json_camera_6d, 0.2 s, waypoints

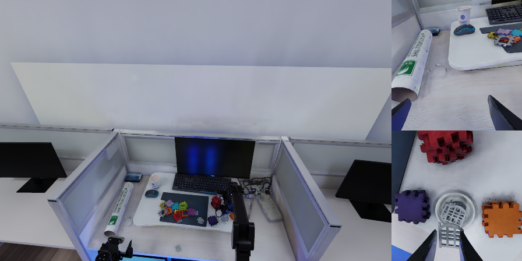R 181 505 1118, -19 77 61, 94 -3 34, 27. L -391 590 981, 7 -25 97, 99 11 -4, 87. Camera 1121, 0 -86 -50
{"right": {"position": [0.181, 0.505, 1.118], "rotation": [-0.277, -0.643, 0.714, 0.942, -0.033, 0.335], "gripper": 0.027}, "left": {"position": [-0.391, 0.590, 0.981], "rotation": [0.093, -0.962, -0.256, 0.993, 0.107, -0.044], "gripper": 0.087}}

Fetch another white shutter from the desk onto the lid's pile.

{"right": {"position": [0.179, 0.507, 1.128], "rotation": [-0.267, -0.645, 0.716, 0.941, -0.014, 0.338], "gripper": 0.020}, "left": {"position": [-0.391, 0.590, 0.981], "rotation": [0.092, -0.962, -0.256, 0.993, 0.107, -0.044], "gripper": 0.087}}
